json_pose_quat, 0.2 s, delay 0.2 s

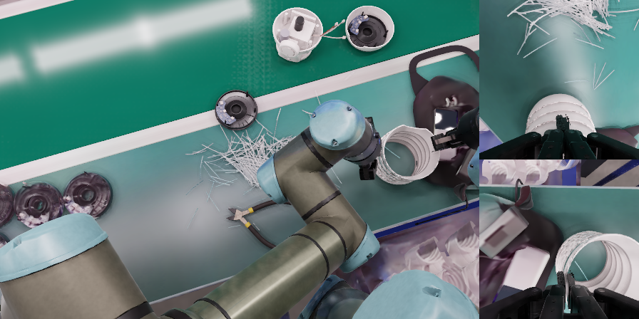R 402 -511 116, 11 13 -99, -10 99 12, 4. L 412 -378 98, 4 -47 -88, 97 -18 14, 0. Camera 194 -50 1000, 27 -5 -96, -18 -98 0
{"right": {"position": [0.402, -0.511, 0.116], "rotation": [0.058, -0.047, 0.995, 0.061], "gripper": 0.004}, "left": {"position": [0.412, -0.378, 0.098], "rotation": [0.204, 0.755, 0.609, -0.135], "gripper": 0.000}}

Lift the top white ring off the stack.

{"right": {"gripper": 0.000}, "left": {"position": [0.413, -0.382, 0.097], "rotation": [0.203, 0.755, 0.608, -0.135]}}
